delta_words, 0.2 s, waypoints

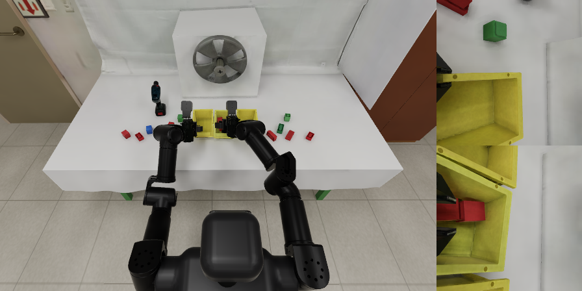R 26 862 851, -22 60 77, 98 13 17, 28. L -149 851 813, -1 64 77, 100 0 2, 10. Camera 923, -1 78 62, 100 1 0

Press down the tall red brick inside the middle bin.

R right 12 up 3 near 1 tipaway 2 cw 7 tipright 4 close 28 L right 0 tipaway 0 close 10
